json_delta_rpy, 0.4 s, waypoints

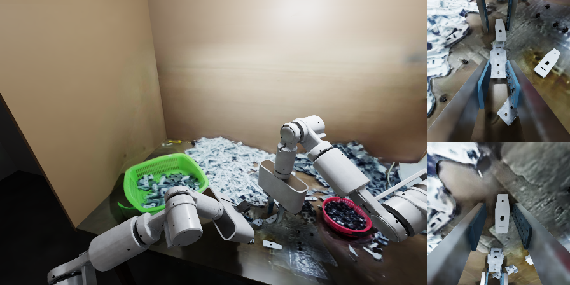R 517 -194 15, 0 0 -100, -86 -52 0, 33. L 472 -107 32, 32 -62 -72, -90 -44 -2, 19. Base. Camera 51 6 590, 86 0 -52, -1 -100 -2

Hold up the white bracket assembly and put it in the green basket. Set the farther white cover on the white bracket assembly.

{"right": {"position": {"x": -0.3, "y": -0.4, "z": -2.6}, "rotation": {"roll": 0.0, "pitch": -0.1, "yaw": 0.1}}, "left": {"position": {"x": -0.2, "y": 0.0, "z": -0.1}, "rotation": {"roll": 0.0, "pitch": 0.1, "yaw": 0.1}, "grip": 0.15}}
